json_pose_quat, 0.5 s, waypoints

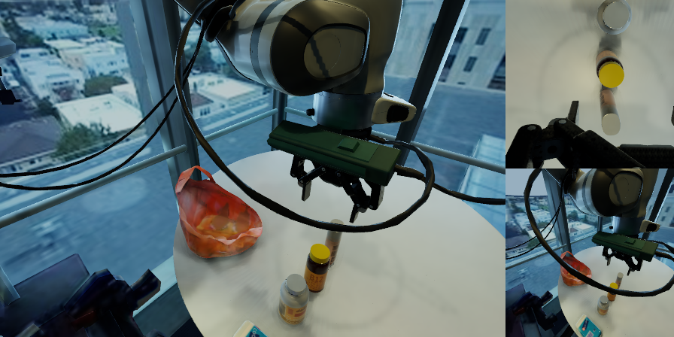R 504 -249 219, 1 -1 -100, 0 100 -1, 88. Camera 160 -364 516, 65 55 -53, 65 -76 0
{"arm": {"position": [0.504, -0.249, 0.219], "rotation": [0.007, 0.001, 1.000, -0.004], "gripper": 0.088}}

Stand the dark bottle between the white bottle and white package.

{"arm": {"position": [0.504, -0.249, 0.223], "rotation": [-0.001, 0.001, 1.000, 0.000]}}
